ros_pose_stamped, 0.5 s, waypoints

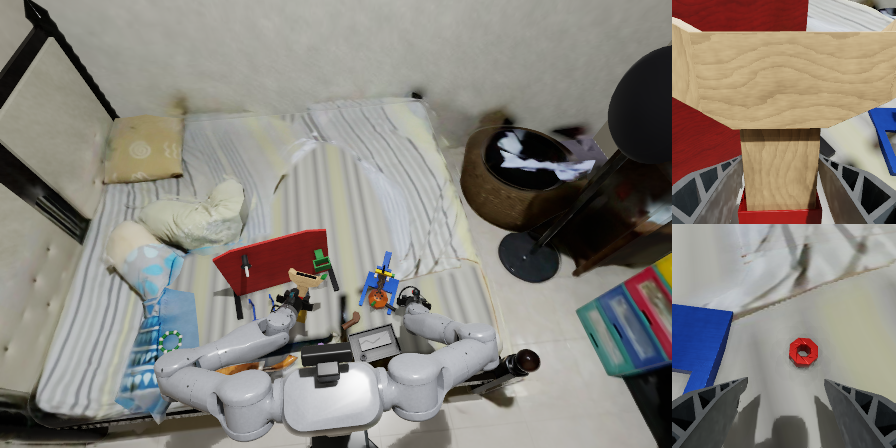R 419 -381 67, 63 -21 -75, -30 -95 2, 49. L 422 92 251, 76 -28 -59, -36 -93 -2, 44. Camera -106 -20 1524, 55 -4 -84, -10 -99 -2
right_pose: {position: {x: 0.4190, y: -0.3813, z: 0.0675}, orientation: {x: 0.925, y: -0.138, z: 0.348, w: 0.061}}
right_gripper: {position: 0.0494}
left_pose: {position: {x: 0.4216, y: 0.0917, z: 0.2510}, orientation: {x: 0.875, y: -0.168, z: 0.448, w: 0.075}}
left_gripper: {position: 0.0441}

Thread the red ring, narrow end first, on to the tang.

right_pose: {position: {x: 0.4287, y: -0.3998, z: 0.0532}, orientation: {x: 0.922, y: -0.166, z: 0.345, w: 0.062}}
right_gripper: {position: 0.0477}
left_pose: {position: {x: 0.4189, y: 0.1306, z: 0.2341}, orientation: {x: 0.830, y: -0.242, z: 0.500, w: 0.052}}
left_gripper: {position: 0.0000}
